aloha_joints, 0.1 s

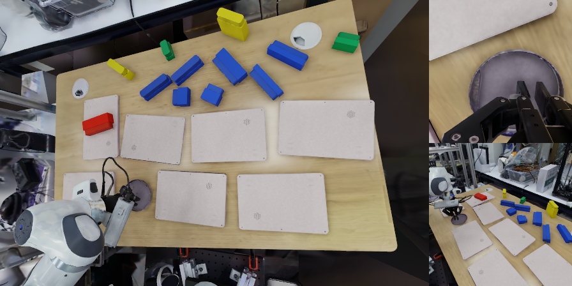R joints 20 6 23 -152 -10 157 -18, 299 285 37, -1 -4 -100, -93 36 -1, 16. Camera 459 -199 700, 9 28 -95, 7 -96 -28
[0.346, 0.109, 0.398, -2.661, -0.171, 2.747, -0.315, 0.18]

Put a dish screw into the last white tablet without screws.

[0.352, 0.158, 0.386, -2.647, -0.201, 2.781, -0.292, 0.18]
